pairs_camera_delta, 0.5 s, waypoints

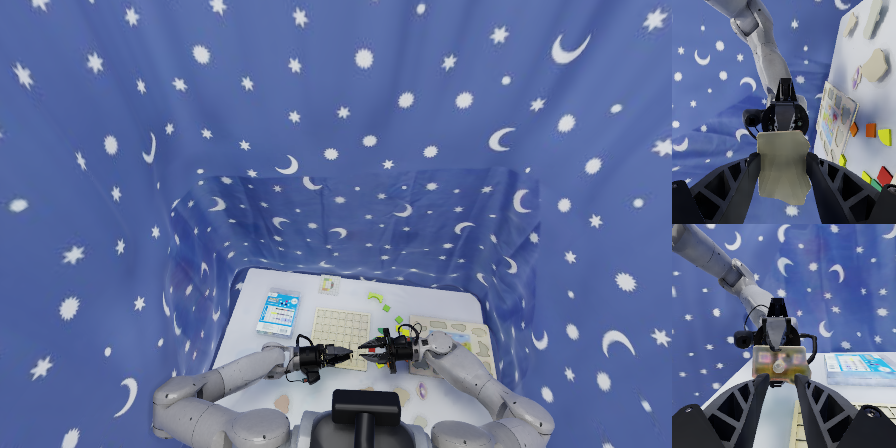R 91 426 1063, -100 4 -6, -7 -71 70, 25. L 41 425 1056, 100 -5 6, 0 71 70, 34. Camera 1242, 2 -64 -77

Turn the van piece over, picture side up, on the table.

R: position x=-24 y=-3 z=-6 rotation rx=+0.1 ry=-0.4 rz=-0.1 grip=+1 | L: position x=+0 y=+0 z=+0 rotation rx=+0.1 ry=+0.1 rz=-0.1 grip=-7
